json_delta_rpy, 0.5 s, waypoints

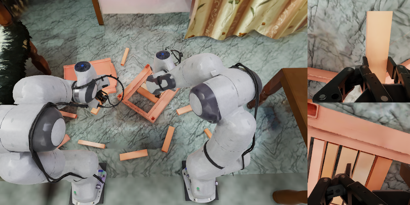R 471 -107 85, 0 -2 -100, -93 36 0, 80. L 399 259 117, 3 2 -100, 39 92 3, 35. Camera -129 -30 1114, 46 -3 -89, -3 -100 2

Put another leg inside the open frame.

{"right": {"position": {"x": -44.4, "y": -78.8, "z": 9.7}, "rotation": {"roll": 1.5, "pitch": -0.1, "yaw": 18.3}}, "left": {"position": {"x": 60.8, "y": -113.1, "z": -6.6}, "rotation": {"roll": -1.2, "pitch": 1.5, "yaw": -35.7}, "grip": 0.00}}
